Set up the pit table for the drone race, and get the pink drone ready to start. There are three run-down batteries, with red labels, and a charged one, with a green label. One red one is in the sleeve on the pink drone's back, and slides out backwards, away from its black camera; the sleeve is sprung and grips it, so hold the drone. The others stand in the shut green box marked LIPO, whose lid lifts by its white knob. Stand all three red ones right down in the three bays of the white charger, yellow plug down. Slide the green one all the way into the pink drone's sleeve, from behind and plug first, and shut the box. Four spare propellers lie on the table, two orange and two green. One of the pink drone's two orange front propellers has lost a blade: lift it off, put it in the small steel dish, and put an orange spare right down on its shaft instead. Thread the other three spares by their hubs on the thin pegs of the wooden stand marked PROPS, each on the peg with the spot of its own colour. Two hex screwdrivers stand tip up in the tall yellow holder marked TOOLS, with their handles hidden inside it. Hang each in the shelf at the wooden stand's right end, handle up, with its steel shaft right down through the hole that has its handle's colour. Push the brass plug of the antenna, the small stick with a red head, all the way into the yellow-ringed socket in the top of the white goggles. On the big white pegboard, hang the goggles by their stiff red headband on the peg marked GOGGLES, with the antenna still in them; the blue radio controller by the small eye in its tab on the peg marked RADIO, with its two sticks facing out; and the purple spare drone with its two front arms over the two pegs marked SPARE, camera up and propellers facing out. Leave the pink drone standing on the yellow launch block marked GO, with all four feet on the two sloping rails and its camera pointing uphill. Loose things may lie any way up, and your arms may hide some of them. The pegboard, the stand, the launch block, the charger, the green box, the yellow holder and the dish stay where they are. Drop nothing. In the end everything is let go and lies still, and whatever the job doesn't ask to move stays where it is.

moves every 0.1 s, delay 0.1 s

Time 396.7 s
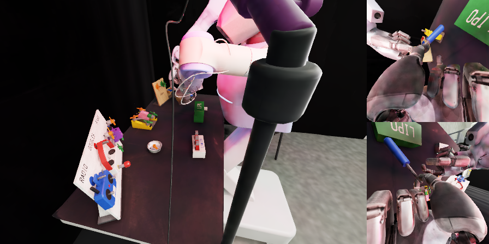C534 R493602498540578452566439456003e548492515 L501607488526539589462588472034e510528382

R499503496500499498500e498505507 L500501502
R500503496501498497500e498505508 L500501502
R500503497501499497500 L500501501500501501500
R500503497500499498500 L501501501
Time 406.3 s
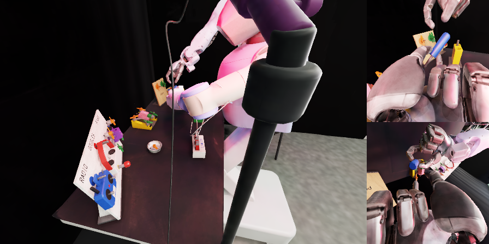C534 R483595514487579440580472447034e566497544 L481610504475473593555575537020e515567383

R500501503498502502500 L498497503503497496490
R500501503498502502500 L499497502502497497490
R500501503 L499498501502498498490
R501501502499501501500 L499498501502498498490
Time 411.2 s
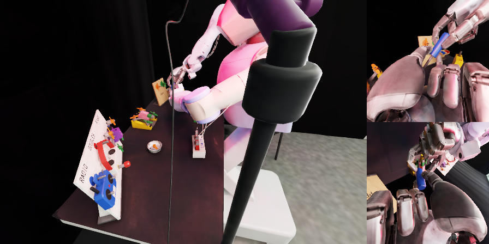C534 R482602511476574436577475442019e563504547 L480607507461468586559563550020e517571384

L500500500500500500507
L500500500500500500515
L500500499500500500512
L500500499500500500506
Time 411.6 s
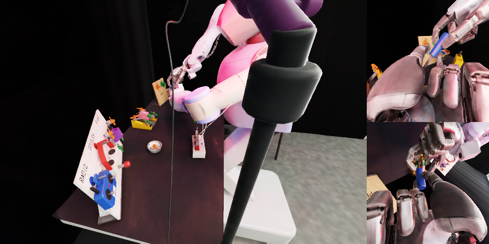C534 R482602511476574436577475442018e563504547 L480607506461468586559563550033e517571384

hold
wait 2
L502502495
L505504490
L505505488499501501500
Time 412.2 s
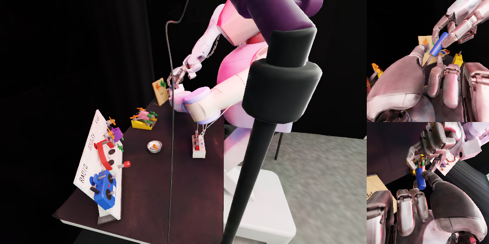C534 R482602511476574436577475442018e563504547 L481608504461468586559563550033e517571382

L505505489
R499498505502501498500 L505504489497502506500
R498496511503502497500 L505504489494504512500
R497495510503502498500 L503503491495504510500
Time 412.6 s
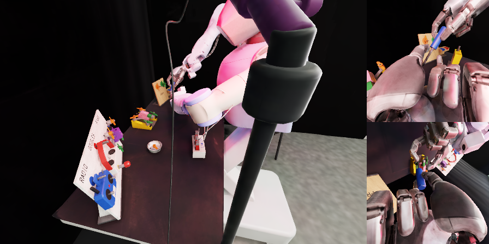C534 R482601514477576439576474440018e563502546 L483610499468470590554572544033e516569378

R498495510503502498500 L502502495496504508500
R498495512504503497500 L502501497495504509500
R497494513504503497500 L502501497495504509500
R498496509503502498500 L501501497497502507500
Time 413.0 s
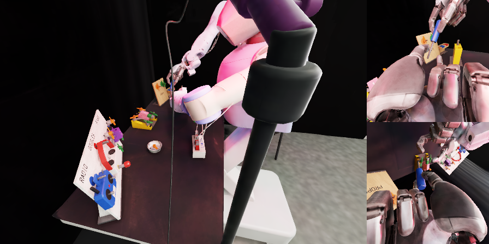C534 R481599519478580444572475436018e564499545 L484611498477472593547581536033e515566377

R498497509503502498500 L501500498497502507500
R497497512504503497500 L502501498495504508500
R497496513504503497500 L501501498495504509500
R498497509503502498500 L501500498497502507500
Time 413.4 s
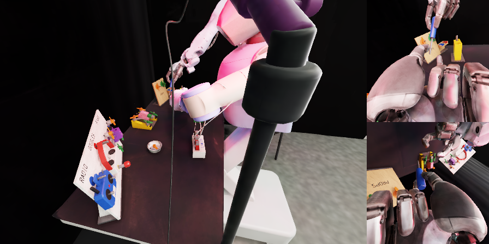C534 R480598523479583448569475432018e564497543 L485611497484475595539587529033e514563377

R498497509503502498500 L501500498497502507500
R498497512504503497500 L501501498495504508500
R497497514504503497500 L501501498495504509500
R498498510503502498500 L501500499497503507500
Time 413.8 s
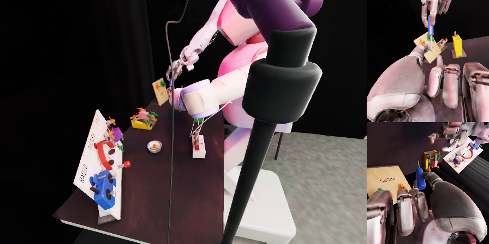C534 R479596528481587454566476429018e564495541 L485611496491479597530593522033e513560377

R498499510503502498500 L501501499496503507500
R497499512504503497500 L501501499495503509500
R497498513504503497500 L501500499496504510500
R498499510503502498500 L501500499497503507500
